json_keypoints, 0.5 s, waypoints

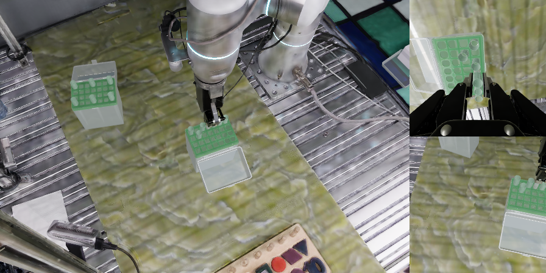R 372 146 176, -1 0 -100, -21 -98 0, 15. Camera 615 528 1008, -23 -37 -90, -88 48 2
{"arm": {"points": [373.2, 146.1, 296.4, 376.0, 163.0, 176.4, 368.9, 129.2, 176.5]}}

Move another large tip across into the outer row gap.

{"arm": {"points": [373.6, 149.5, 272.6, 375.5, 159.9, 152.7, 371.7, 140.3, 152.6]}}
